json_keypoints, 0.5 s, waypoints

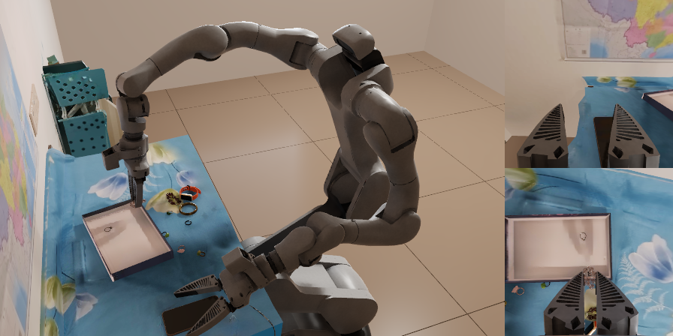R 469 -187 66, 10 1 -100, 19 -98 1, 27. L 423 336 96, 93 0 -38, 0 -100 0, 119. Base. Camera 525 1131 1060, -27 -78 -56, -95 33 0
{"right": {"points": [457.1, -188.7, 185.2, 464.1, -164.1, 65.6, 472.9, -210.7, 65.9]}, "left": {"points": [312.3, 335.4, 140.9, 423.7, 266.6, 95.6, 423.1, 405.4, 95.7]}, "base": [0.0, 0.0, 0.000]}

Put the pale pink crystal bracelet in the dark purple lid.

{"right": {"points": [462.7, -162.9, 179.3, 470.9, -141.1, 59.7, 481.1, -181.7, 60.4]}, "left": {"points": [312.4, 335.2, 141.3, 423.9, 266.6, 95.8, 423.0, 405.4, 95.9]}, "base": [-0.1, 0.0, 0.000]}
